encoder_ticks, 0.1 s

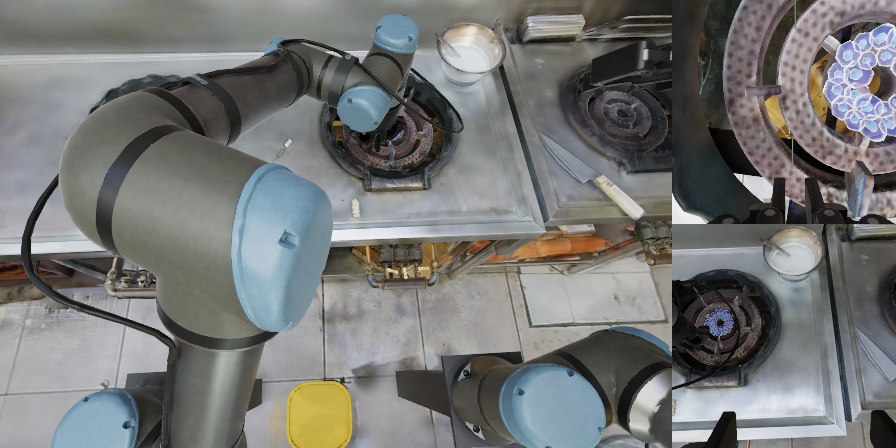R joints -74 -54 -110 -78 82 16, 376 -377 430, 49 -2 -87, -3 -100 0, 88. L joints -117 -129 -80 -62 90 -36, 562 -132 35, -1 0 -100, 15 -99 0, 16. Camera 70 -1 766, 37 -4 -93, -5 -100 2
1209,1431,793,1157,2985,2230,88,713,576,1134,1337,3072,1637,16

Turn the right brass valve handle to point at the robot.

1209,1431,793,1157,2985,2230,88,714,588,1142,1320,3072,1637,16
